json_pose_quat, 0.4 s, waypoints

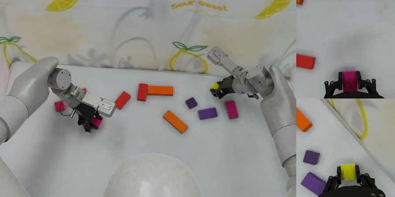R 588 -186 49, 33 39 -86, 79 -61 2, 29. L 438 208 56, -13 -39 -91, -95 32 0, 29. Camera -61 6 1382, 41 3 -91, 6 -100 0
{"right": {"position": [0.588, -0.186, 0.049], "rotation": [0.105, -0.866, -0.427, -0.240], "gripper": 0.029}, "left": {"position": [0.438, 0.208, 0.056], "rotation": [0.172, 0.569, -0.795, 0.121], "gripper": 0.029}}

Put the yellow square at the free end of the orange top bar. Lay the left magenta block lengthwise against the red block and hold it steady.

{"right": {"position": [0.586, -0.156, 0.060], "rotation": [0.110, -0.823, -0.501, -0.243], "gripper": 0.000}, "left": {"position": [0.457, 0.172, 0.062], "rotation": [0.140, 0.737, -0.641, 0.164], "gripper": 0.000}}
